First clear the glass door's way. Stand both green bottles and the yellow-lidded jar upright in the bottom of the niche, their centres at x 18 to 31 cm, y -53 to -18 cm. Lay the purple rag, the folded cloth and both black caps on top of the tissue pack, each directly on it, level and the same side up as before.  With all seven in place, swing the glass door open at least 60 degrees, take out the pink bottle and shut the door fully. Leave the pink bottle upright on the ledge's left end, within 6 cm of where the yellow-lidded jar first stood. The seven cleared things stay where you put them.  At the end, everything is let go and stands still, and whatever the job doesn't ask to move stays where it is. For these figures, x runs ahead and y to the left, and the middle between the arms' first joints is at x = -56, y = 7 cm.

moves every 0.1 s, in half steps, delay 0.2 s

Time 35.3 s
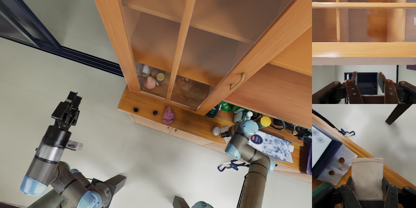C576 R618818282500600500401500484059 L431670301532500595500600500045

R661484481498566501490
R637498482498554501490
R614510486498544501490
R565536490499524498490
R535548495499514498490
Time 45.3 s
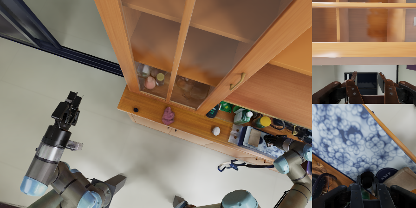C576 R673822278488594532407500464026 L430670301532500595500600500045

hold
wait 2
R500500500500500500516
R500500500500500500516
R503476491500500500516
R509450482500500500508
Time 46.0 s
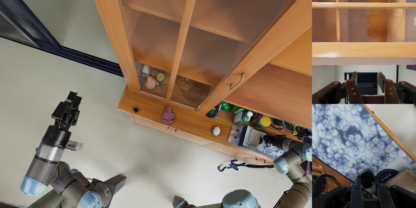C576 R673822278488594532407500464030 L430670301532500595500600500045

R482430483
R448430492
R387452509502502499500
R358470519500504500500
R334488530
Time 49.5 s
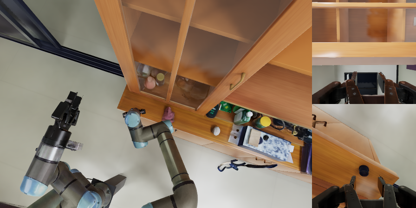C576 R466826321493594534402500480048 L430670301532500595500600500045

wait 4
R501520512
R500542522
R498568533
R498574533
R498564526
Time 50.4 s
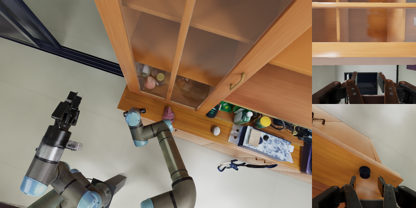C576 R466833324493594534402500480048 L430670301532500595500600500045

R498548518
R498530511
R498524508
R501512504499502498460
R501504502499502498460
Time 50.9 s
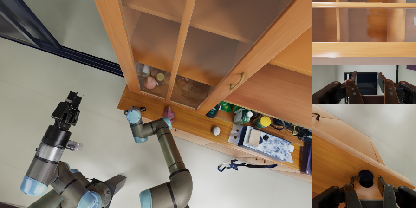C576 R465843328493594534402500480048 L430670301532500595500600500045

R501500502499502498460
R499504498500500500470
R499504498500500500470
R500504500500500500470
hold
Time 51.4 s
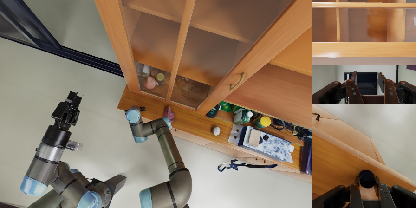C576 R465843328494594534402500481030 L430670301532500595500600500045

hold
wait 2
R499484498
R497466499
R508432497
R518404498
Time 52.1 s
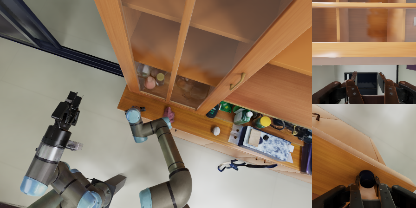C576 R465843328494594533402501481030 L430670301532500595500600500045

R564408483501498502490
R599428472
R637452460501496502490
R645458457
R653470455502496499490
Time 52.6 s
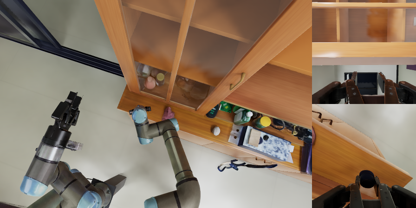C576 R480826323493594533402500480030 L430670301532500595500600500045

R651472456
R654478456500496500490
R653480455501496502490
R654480453
R654480453503496501490
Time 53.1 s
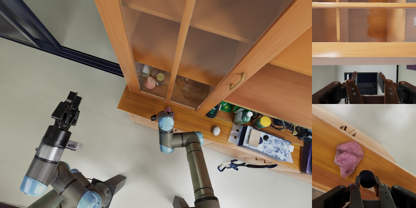C576 R515821313492594532403500477030 L430670301532500595500600500045

R656482455
R653484455502494499490
R653484455
R654484453500494500490
R654484453
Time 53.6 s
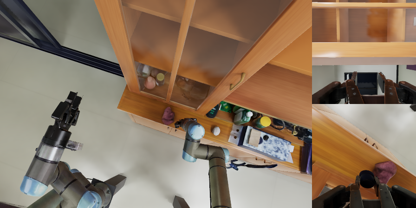C576 R546818303491594533403500474030 L430670301532500595500600500045

R654484453500496500490
R653486452
R654486453502496499490
R653488452502496499490
R654486453502494499490
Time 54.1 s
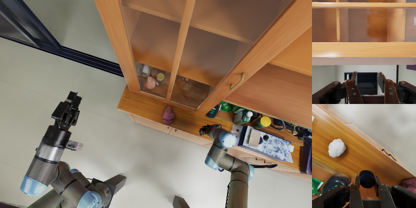C576 R580816293490594532404500471030 L430670301532500595500600500045

R654486453
R656484455500496500490
R654488453
R656490455500496500490
R654492453
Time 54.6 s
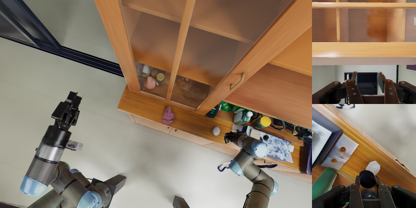C576 R615813282489594532405500468030 L430670301532500595500600500045

R654492453502494499490
R656496452
R656498452
R634512460500498500490
R615522466
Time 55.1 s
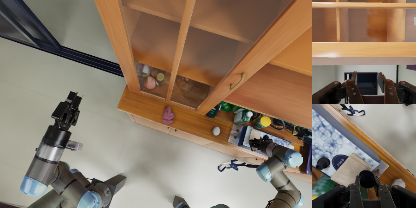C576 R649812271488594532406500465030 L430670301532500595500600500045

R567540481
R538546489
R508542497
R503532498
R500516500
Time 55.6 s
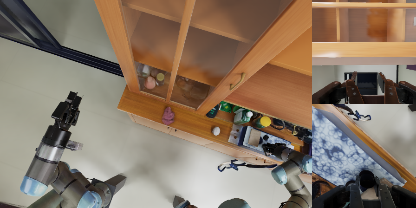C576 R668819266488594532407500465030 L430670301532500595500600500045

R500508500
hold
hold
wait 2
R500500500500498500514
R500498500500498500512
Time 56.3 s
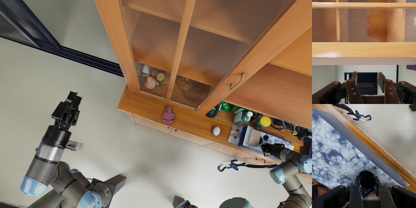C576 R668822265488594532407500465030 L430670301532500595500600500045

R506476491500500500512
R512452485500502500505
R491432487500504500500
R463428496499504498500
R413448521496510498506
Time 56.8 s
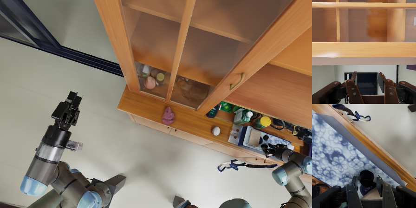C576 R668817264488594532406500465042 L430670301532500595500600500045

R380470537492516496506
R353490554491520497509
R351492555491520497500
R348498557489520498508
R348498557489522498500
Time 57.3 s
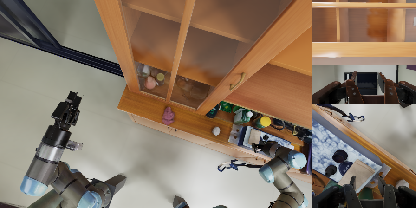C576 R646809270492596528403500475050 L430670301532500595500600500045

R350500556489522498508
R348500557491522497500
R349502559491522497508
R349502559490522500505
R351504558490522500509
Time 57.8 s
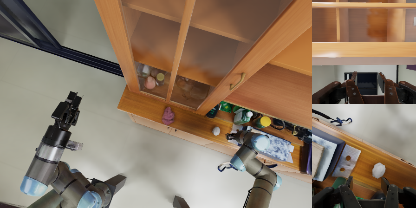C576 R612810283498598521400500491060 L430670301532500595500600500045

R351504558488522501505
R349506559490522500509
R349504559488522501500
R348506557489522502508
R349506559489522502500
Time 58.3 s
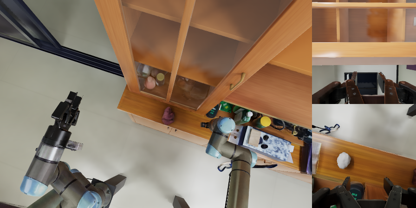C576 R578811296501599513400500509072 L430670301532500595500600500045

R351510558491522501508
R349510559491520501500
R351514558489520502508
R349516559489520502500
R376536548491516501505
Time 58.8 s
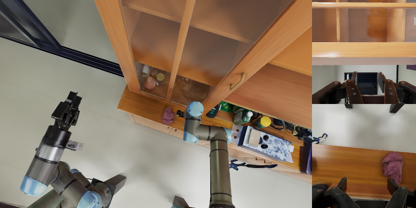C576 R541813310501600504404500527083 L430670301532500595500600500045

R399552537494512502500
R452568518498506501500
R480568509
R502544499
R502520499
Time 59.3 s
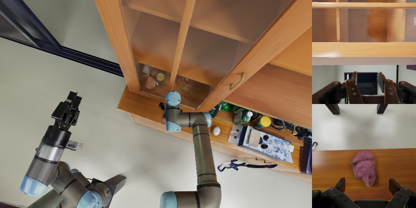C576 R522824318500600501407500536088 L430670301532500595500600500045

hold
hold
R503524501498496501500
R503548501498494501500
R504576502500494500500
R503582501500494500500
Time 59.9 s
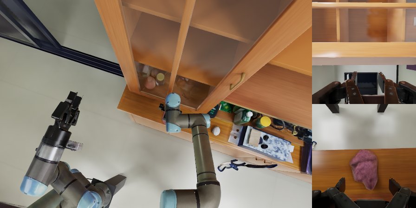C576 R522828318500600500406500535088 L430670301532500595500600500045

R503572501
R500554500
R500536500
R499526498
R499518498
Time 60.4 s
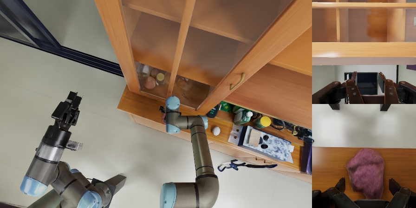C576 R523844318500600500405500532088 L430670301532500595500600500045

R500512500
R500508500500500500466
R500504500500500500466
R500502500500500500469
R500502500500500500485
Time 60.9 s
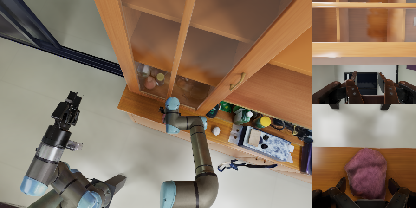C576 R523846318500600500405500532077 L430670301532500595500600500045

hold
hold
hold
hold
hold
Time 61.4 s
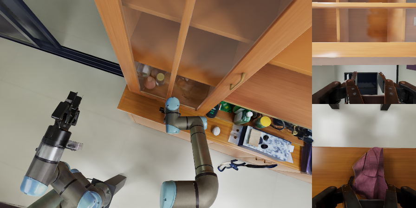C576 R523846318500600500405500532054 L430670301532500595500600500045

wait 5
R500502500
R500476500
R500450500
R498420501
R498412504
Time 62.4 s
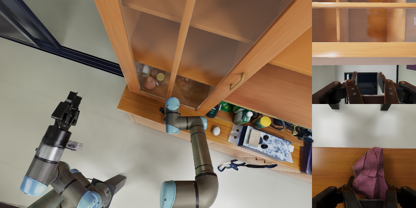C576 R523844318500600499405500532054 L430670301532500595500600500045

R499440503
R499470503
R499492503
R499492503
R499492503
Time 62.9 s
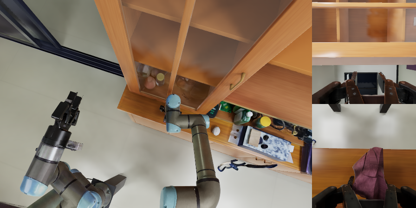C576 R523834318500600499405500532054 L430670301532500595500600500045

R498494501
R498494501
R498496501
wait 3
R500500500500500500495
R500500500500500500495
hold
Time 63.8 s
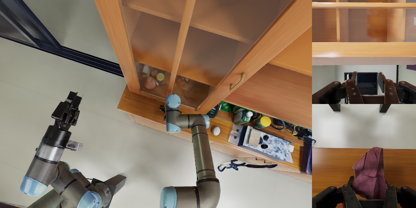C576 R523833318500600500405500532054 L430670301532500595500600500045

hold
hold
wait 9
R500480500
R498460501
R513432494
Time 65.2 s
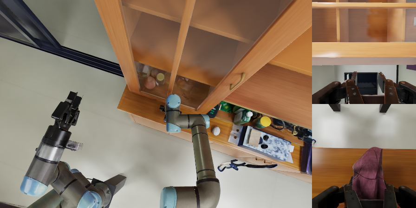C576 R523833318500600500405500532049 L430670301532500595500600500045

R529422485
R575434461
R608456442
R639478427499502498500
R644482427
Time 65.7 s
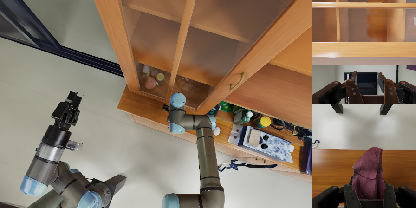C576 R530819314500600500405500532049 L430670301532500595500600500045

R650490430
R653492430500502500500
R655492436
R657492439
R657490447500502500500
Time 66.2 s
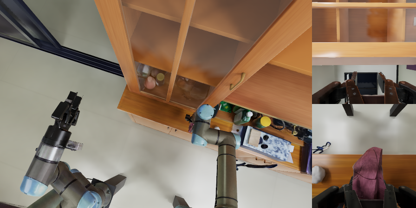C576 R563815298500600500406500533049 L430670301532500595500600500045

R658492448
R659492453
R662492453500502500500
R661492459
R663490462
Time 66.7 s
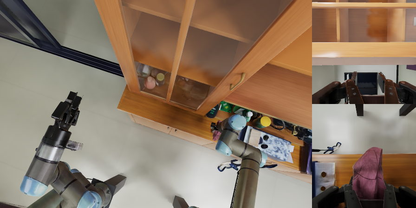C576 R599813287501600500406501534049 L430670301532500595500600500045

R661494463498502501500
R664496464
R664498464
R665498466500502500500
R662500465
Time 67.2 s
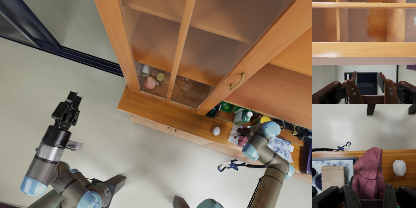C576 R635810278500600500407501536049 L430670301532500595500600500045

R663500467
R662506468
R662508468499502503500
R635526474
R611540478
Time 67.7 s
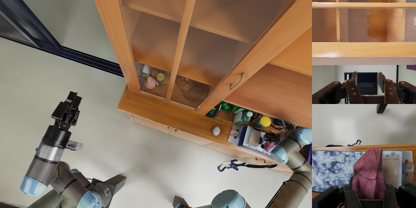C576 R676809270501600500407501537049 L430670301532500595500600500045

R560560488
R532564493
R502554499
R499542498
R499522498
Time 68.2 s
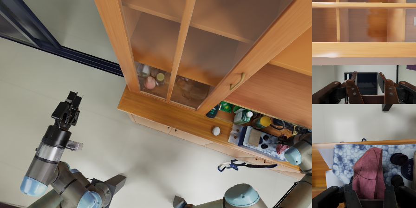C576 R690819268500600500407500537049 L430670301532500595500600500045

R499516498
R499508498
R499508498
R499508498
R499508498
R499506498
hold
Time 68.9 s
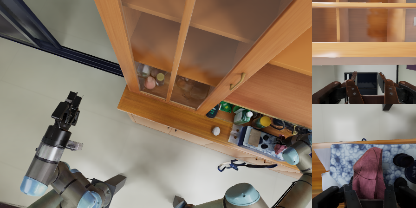C576 R690821268500600500407500537049 L430670301532500595500600500045

hold
hold
hold
R500500500500500500539
R500498500500500500539
R500498500500500500537
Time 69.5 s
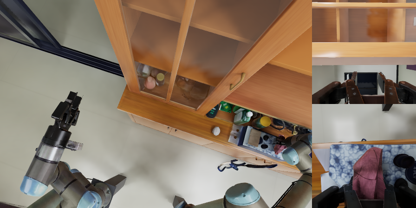C576 R690822267500600500407500537051 L430670301532500595500600500045

R500498500500500500524
R500498500500500500512
hold
hold
hold
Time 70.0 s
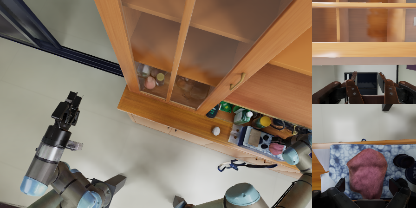C576 R690822267499600500407500537088 L430670301532500595500600500045

hold
hold
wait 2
R503478501 L523498499498502489500
R503456501 L548498496494504480500
R496416501503498498500 L595498494486508461500
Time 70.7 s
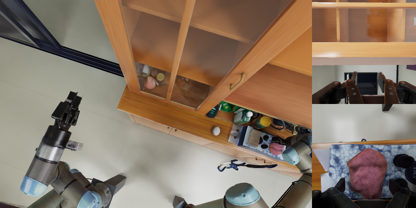C576 R690822267499600500407500537088 L431670301532500595500600500045

R484396501507496496500 L621500490481508450500
R441406502515490494494 L646498488477510441500
R403430503523486492494 L652498486476510439500
R361460505532480490488 L656498488474512440500
R352472506538476489493 L656498488475510442500
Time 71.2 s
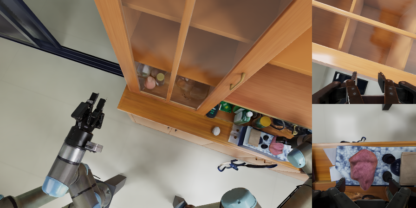C576 R681803268502600508405499533082 L458670299539500592537592484045

R342482506541472489486 L656500488475510445500
R342482503544472490492 L658502487475510445500
R342482506543472492486 L658504487473510446495
R344484504543472495493 L655506487472510449495
R344484504541474496487 L655508487472510451495
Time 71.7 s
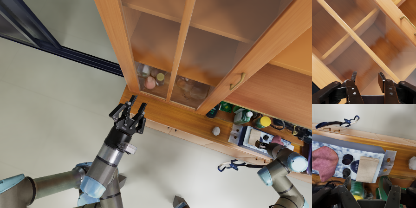C576 R651798269506593536401500515067 L489670297545500589567566466045

R342484503540474499493 L654508488473510453500
R341484504536478500489 L656510488475508456500
R341486504533478502495 L657512490476508458500
R347490502523486501494 L657518490477506462500
R353494501516490502500 L657520493478508464500
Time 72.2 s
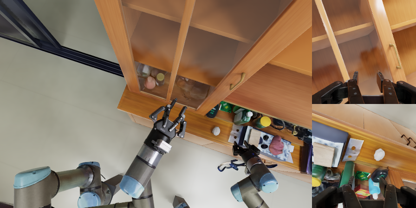C576 R612794270496576565400500494049 L528672294552500585583525450040

R385496501507496500500 L650524500482506474500
R415498500 L644524509485506478500
R461500500 L607520522492502488500
R482502498 L574514534496500493500
L529506529
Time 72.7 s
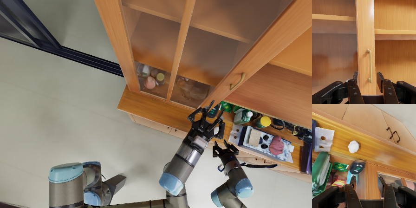C576 R588793270493571570401500489048 L560677295556500583583501444040

L513502513
hold
hold
L515500522
L529500546
L544500569
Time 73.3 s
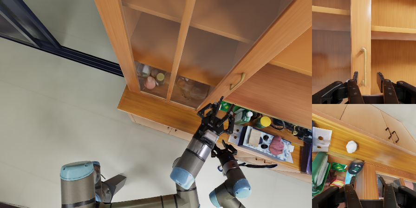C576 R588793270493571570401500489048 L564677298555500583583500445040

L548500574
L541500561
L531502549
L519502528
L513502523
